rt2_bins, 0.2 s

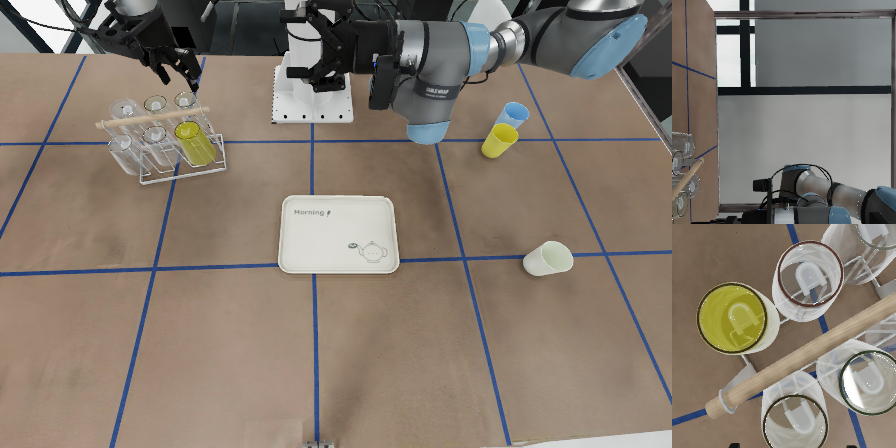R 196 -319 202, 0 1 -100, -36 -93 -1, 74. L 364 -43 411, -1 -100 0, 1 0 100, 88. Camera 807 4 704, -41 7 -91, 6 100 5

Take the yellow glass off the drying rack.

0 128 128 127 128 128 128 39 128 127 128 128 128 128 0
